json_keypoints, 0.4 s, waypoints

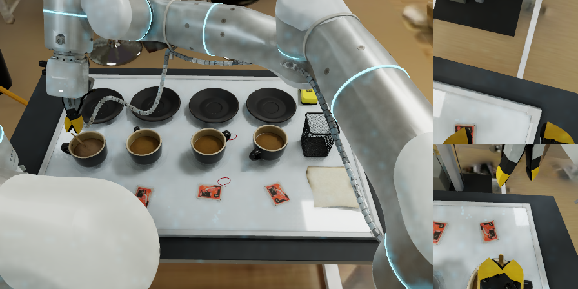R 675 369 153, -51 14 -85, 9 99 11, 4. L 485 427 110, 0 0 -100, -16 99 0, 67. Camera 68 42 831, 64 -3 -77, -3 -100 1
{"right": {"points": [736.2, 351.8, 254.7, 674.2, 356.8, 151.3, 676.3, 380.7, 154.1]}, "left": {"points": [485.6, 426.7, 229.8, 478.2, 470.2, 110.0, 492.3, 384.1, 109.6]}}

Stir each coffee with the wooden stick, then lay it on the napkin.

{"right": {"points": [753.6, 351.3, 254.8, 685.3, 364.0, 156.5, 689.0, 383.6, 158.5]}, "left": {"points": [485.6, 426.6, 229.7, 478.1, 470.4, 109.9, 492.2, 383.7, 109.5]}}
